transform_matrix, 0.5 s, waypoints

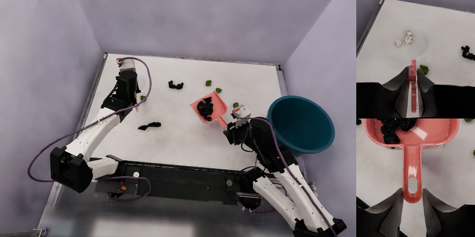R 188 -176 197, 69 50 -53, 58 -81 -1, 26. L 367 270 248, 91 25 -34, 26 -97 -2, 8. Camera -161 19 947, 46 3 -89, 8 -100 1
right matrix: 0.440 0.580 0.686 0.188 0.301 -0.814 0.496 -0.176 0.846 -0.012 -0.532 0.197; gripper: 0.026
left matrix: 0.336 0.255 0.907 0.367 0.070 -0.967 0.246 0.270 0.939 -0.019 -0.343 0.248; gripper: 0.008

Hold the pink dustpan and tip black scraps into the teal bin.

right matrix: 0.337 0.537 0.774 0.207 0.217 -0.844 0.491 -0.175 0.916 0.002 -0.401 0.227; gripper: 0.000
left matrix: 0.336 0.256 0.906 0.368 0.087 -0.967 0.241 0.271 0.938 -0.002 -0.347 0.247; gripper: 0.002
